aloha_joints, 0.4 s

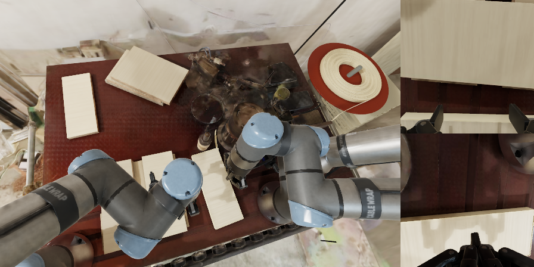R joints -15 -54 -152 -64 103 160, 124 -191 86, -21 5 -98, -97 -8 21, 1. L joints -143 -89 -133 -47 85 -148, 110 -40 76, -6 -8 -100, 100 8 -6, 86. Camera 88 0 747, 31 -18 -93, -23 -97 11
[-2.490, -1.551, -2.319, -0.818, 1.477, -2.578, 0.99, -0.262, -0.942, -2.653, -1.125, 1.793, 2.799, 0.01]

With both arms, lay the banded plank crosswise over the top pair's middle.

[-2.539, -1.601, -2.290, -0.781, 1.505, -2.634, 0.99, -0.296, -0.899, -2.670, -1.169, 1.802, 2.762, 0.00]
